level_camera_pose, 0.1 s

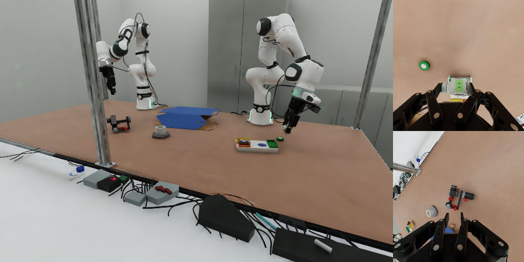R -562 247 1548, 27 90 -33, -54 43 72, 36. L 465 375 1132, -28 96 6, -13 2 -99, 80. Camera 487, 0 32 95, 100 0 0
R360562637527590467446543572036 L616594533472596506487502401080

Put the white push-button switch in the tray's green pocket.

R366571636524590465455543579036 L609592531455589507486500401040
